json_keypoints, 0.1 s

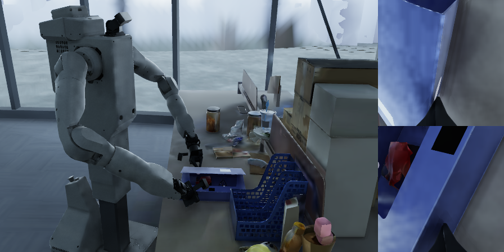R 549 -111 32, 9 81 -58, 63 -50 -60, 0. L 466 167 32, 48 -73 -48, -27 40 -87, 0. Base. Head 19 55. Camera 1030 -1391 884, -35 87 -34, 93 37 0
{"right": {"points": [538.2, -207.8, 102.3, 542.3, -106.0, 38.1, 554.9, -116.0, 26.2]}, "left": {"points": [408.4, 254.1, 89.9, 463.8, 170.6, 23.0, 469.1, 162.6, 40.5]}, "base": [0.0, 0.0, 0.000], "head": [0.327, 0.956]}

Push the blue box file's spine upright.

{"right": {"points": [536.8, -197.9, 109.3, 540.6, -94.1, 48.4, 553.2, -103.7, 36.2]}, "left": {"points": [407.0, 248.4, 87.0, 464.5, 163.2, 24.4, 469.5, 155.8, 42.3]}}
